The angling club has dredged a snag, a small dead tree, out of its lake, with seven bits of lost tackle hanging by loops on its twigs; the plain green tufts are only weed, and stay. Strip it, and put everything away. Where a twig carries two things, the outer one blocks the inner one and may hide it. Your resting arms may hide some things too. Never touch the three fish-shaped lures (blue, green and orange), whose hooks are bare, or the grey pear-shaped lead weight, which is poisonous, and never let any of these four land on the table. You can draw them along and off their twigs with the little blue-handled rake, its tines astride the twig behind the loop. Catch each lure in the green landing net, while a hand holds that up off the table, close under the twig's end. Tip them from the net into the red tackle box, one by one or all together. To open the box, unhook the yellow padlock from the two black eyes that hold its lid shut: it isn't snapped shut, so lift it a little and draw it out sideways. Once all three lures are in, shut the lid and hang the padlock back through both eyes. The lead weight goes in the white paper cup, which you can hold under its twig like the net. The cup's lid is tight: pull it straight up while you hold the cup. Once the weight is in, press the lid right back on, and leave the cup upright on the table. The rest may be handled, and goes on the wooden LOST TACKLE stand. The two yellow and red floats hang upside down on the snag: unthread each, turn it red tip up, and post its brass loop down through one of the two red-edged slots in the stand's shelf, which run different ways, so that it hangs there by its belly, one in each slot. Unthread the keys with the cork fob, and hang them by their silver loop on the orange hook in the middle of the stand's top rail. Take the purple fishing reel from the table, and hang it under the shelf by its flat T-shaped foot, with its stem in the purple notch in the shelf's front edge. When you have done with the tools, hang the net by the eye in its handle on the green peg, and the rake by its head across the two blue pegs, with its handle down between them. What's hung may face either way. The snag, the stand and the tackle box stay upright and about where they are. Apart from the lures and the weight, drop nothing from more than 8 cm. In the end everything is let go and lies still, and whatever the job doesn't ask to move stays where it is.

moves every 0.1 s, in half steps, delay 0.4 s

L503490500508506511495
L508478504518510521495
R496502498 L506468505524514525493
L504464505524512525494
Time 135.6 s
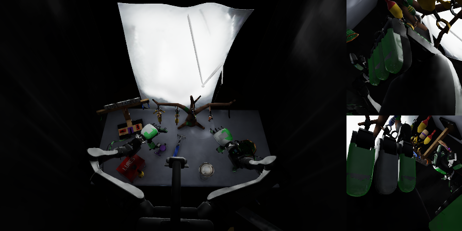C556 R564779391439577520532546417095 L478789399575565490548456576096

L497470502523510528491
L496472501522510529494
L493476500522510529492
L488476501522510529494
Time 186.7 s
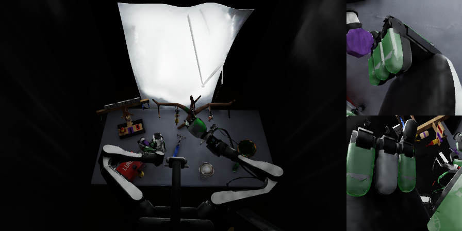C556 R526759405453581535568559457065 L450801397409527530539577550075

R429476526520486490490 L474498502486500518490
R429476526522486489492 L477498502486502518490
R426476525521486492494 L477498502484502519490
R424476525521486492493 L478498501484502519490
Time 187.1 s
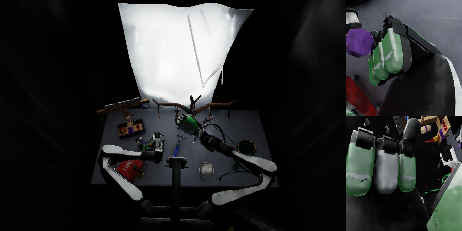C556 R514753410455579542576559472054 L446800398407517531529587540075

R422478523521486492494 L478500501484502519490
R421480522521486492495 L480500500483502518490
R448488514512490493500 L487502500490500510490
R447490512512490493500 L490502500490502510490
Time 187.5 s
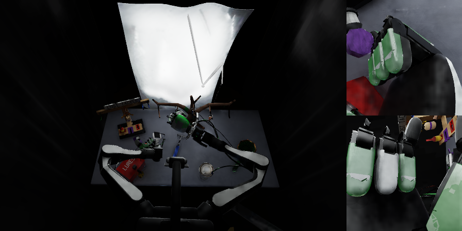C556 R501749414456575549582556487046 L441799399406508533518594530075

R438486517518490491500 L488502501486504515490
R428486521521488492500 L483502500484502519490
R444490509514490495500 L489502498491500512490
R443494508512490493500 L490502503491502512490
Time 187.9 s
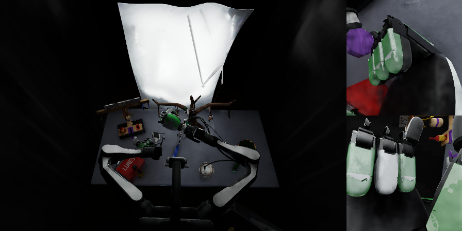C556 R488746417455572553585552501041 L438799399406501535509597521075

R436496511516488491500 L485504506486504515490
R435496517517488490500 L482502506485502516490
R445496506512490493500 L485502504490500510490
R455498504511492494500 L492504509496500505490
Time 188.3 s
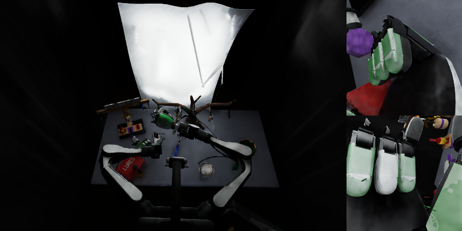C556 R478744419456568558588547512041 L436798400407494537499599514075

R461502504511492494500 L495504514
R468504507510494493500 L495504514
R471504504506494495500 L496504511
R475502504505494496500 L499504508
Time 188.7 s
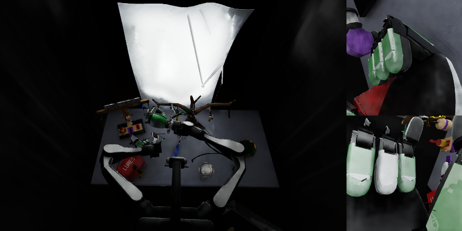C556 R468743421456566561589540522041 L433798402409489540491599506075

R480502503505496496500 L500504507
R482500503505498496500 L500504507
R482500503505496496500 L500504507
R482500503505496496500 L500504507
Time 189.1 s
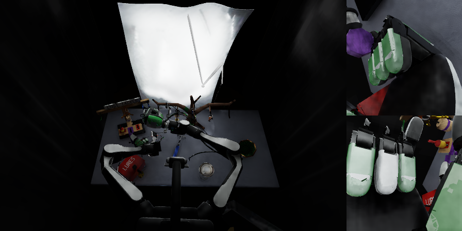C556 R462744422456564563590535527041 L432798404409488540490599506075

R488500504 L501504504
R492500503 L501504502
R497500502 L503504500
L503504500
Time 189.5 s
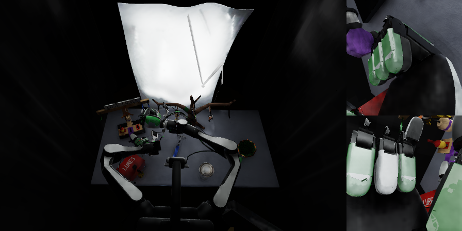C556 R459745422456563564590532530041 L431798406409488540490599506075

hold
hold
hold
hold
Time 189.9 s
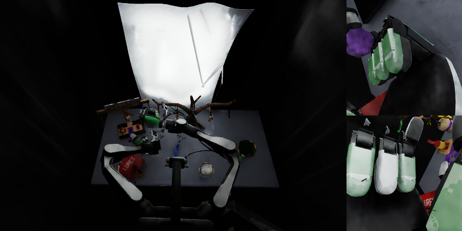C556 R458745423456563564590531531041 L431799406409488540490599506075

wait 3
L499500506
L500500513
L500500510
L498500511
L497502512
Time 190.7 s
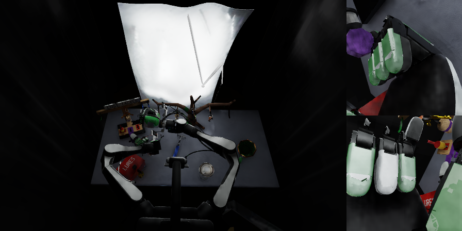C556 R458745423456563564590531531041 L431799406409489540490599506075

L497500510
L497500510
L497500512
L497500510
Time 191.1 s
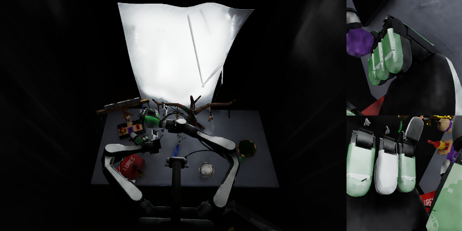C556 R458745423456563564590531531041 L431799408409489540490599506075

L497500510
L497500512
L497500510
L498500504
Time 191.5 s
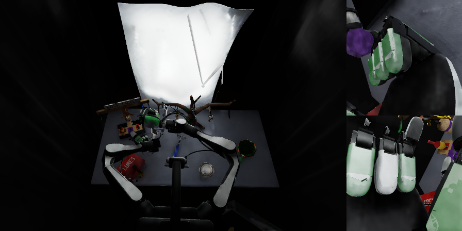C556 R458745423456563564590531531041 L431799410409489540490599506075

hold
hold
hold
L498500507
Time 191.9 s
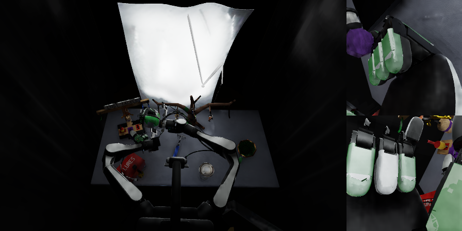C556 R458745423456563564590531531041 L430799412409489540490599506075

L497500512
L496498511
L496498511
L495500514
L497500512
L497498512
